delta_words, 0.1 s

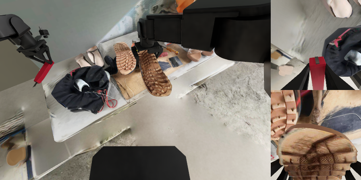R 55 448 435, 4 99 -14, 96 0 28, 89. L -409 414 396, 19 98 -11, 96 -21 -16, 28. Base. Camera 558, 0 86 51, 100 0 0

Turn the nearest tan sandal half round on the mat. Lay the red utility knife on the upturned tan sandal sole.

R right 12 up 5 away 8 tipaway 1 cw 9 close 19 L close 12 B500500500
